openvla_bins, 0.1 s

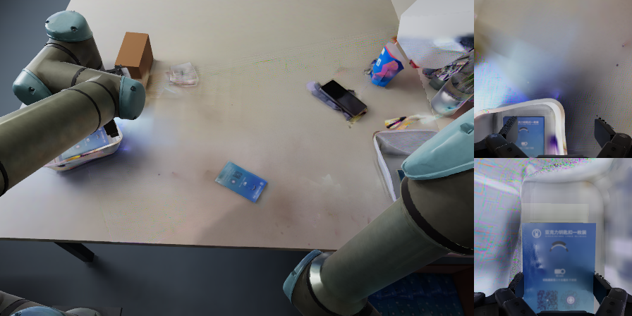R 543 68 920, -6 50 86, -100 2 -8, 79. L -347 -94 881, -6 51 86, 43 79 -44, 87. Camera 858, 6 -51 -86

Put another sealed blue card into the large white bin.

128 130 132 128 128 128 199 128 128 128 128 128 128 255
